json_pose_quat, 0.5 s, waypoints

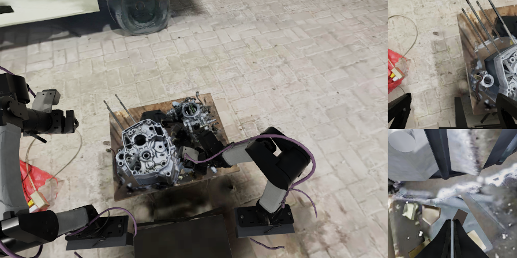R 221 -32 16, 8 68 -73, 98 -17 -5, 2. L 271 360 303, 46 1 -89, 2 -100 0, 90. Camera -118 -36 872, 52 -4 -85, -7 -100 0
{"right": {"position": [0.221, -0.032, 0.016], "rotation": [0.253, -0.718, -0.592, -0.266], "gripper": 0.002}, "left": {"position": [0.271, 0.360, 0.303], "rotation": [0.002, -0.972, -0.007, -0.236], "gripper": 0.090}}

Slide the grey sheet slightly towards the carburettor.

{"right": {"position": [0.241, -0.034, 0.016], "rotation": [0.230, -0.721, -0.593, -0.274]}}
